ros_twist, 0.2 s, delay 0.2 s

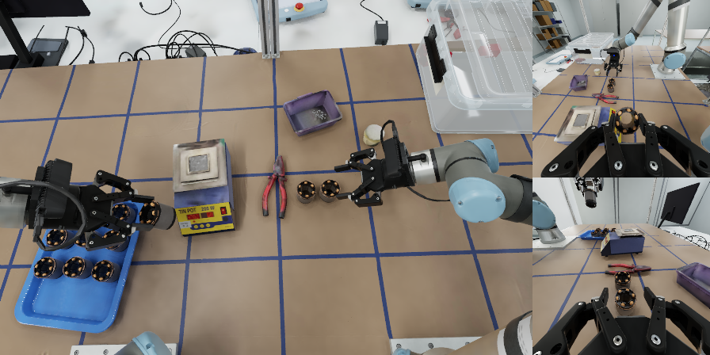R 477 -158 84, 6 88 -47, 100 -7 0, 72. L 358 240 264, 7 -78 -62, -100 -9 0, 49. Camera 179 -8 793, 41 4 -91, -3 -100 -6

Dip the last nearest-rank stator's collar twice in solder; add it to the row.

right_twist: {linear: {x: -0.001, y: 0.056, z: 0.013}, angular: {x: -0.11, y: 0.07, z: 0.09}}
right_gripper: {position: 0.072}
left_twist: {linear: {x: 0.000, y: 0.000, z: 0.000}, angular: {x: 0.00, y: 0.00, z: 0.00}}
left_gripper: {position: 0.009}
